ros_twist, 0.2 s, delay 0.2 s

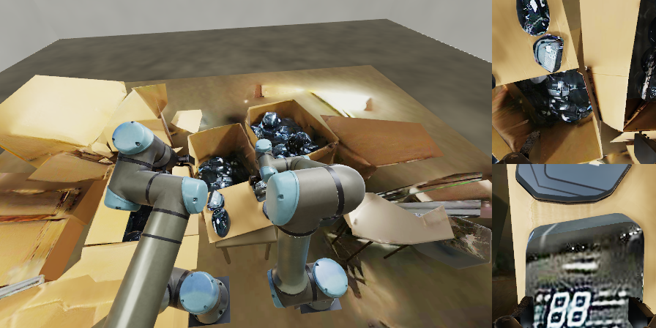R 507 -68 399, 0 0 -100, -22 98 0, 87. L 377 281 763, 49 -1 -87, 1 100 0, 87. Camera -123 53 1306, 66 -4 -75, -9 -100 -3

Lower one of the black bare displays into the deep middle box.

right_twist: {linear: {x: -0.003, y: 0.000, z: -0.016}, angular: {x: 0.00, y: 0.00, z: 0.00}}
right_gripper: {position: 0.087}
left_twist: {linear: {x: 0.000, y: 0.000, z: 0.000}, angular: {x: 0.00, y: 0.00, z: 0.00}}
left_gripper: {position: 0.088}
